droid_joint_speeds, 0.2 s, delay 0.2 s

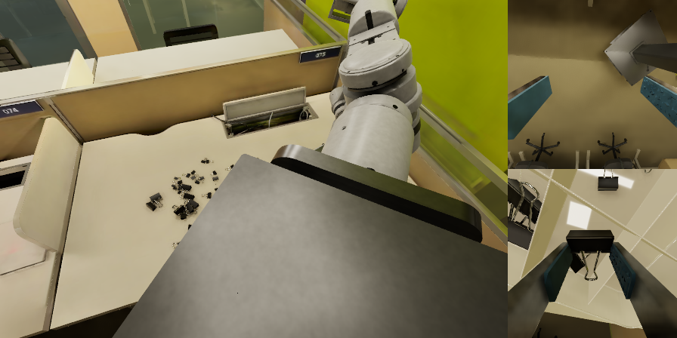R joints -30 11 -52 -88 72 9 56, 52 -672 74, 0 1 -100, -50 -87 -1, 40. L joints -142 -67 123 -107 -64 131 -15, 414 411 400, -4 -5 -100, -66 -75 6, 94. Torso joints 425. Base. Head -63 52. Camera 28 -58 861, 29 -53 -80, -89 -46 -2

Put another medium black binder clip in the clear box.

[-0.41, 0.11, 0.31, 0.14, -0.22, -0.08, 0.24, 0.70, 0.00, 0.00, 0.00, 0.00, 0.00, 0.00, 0.00, 0.00, 0.000, 0.000, 0.000, 0.00, 0.00, 0.00]
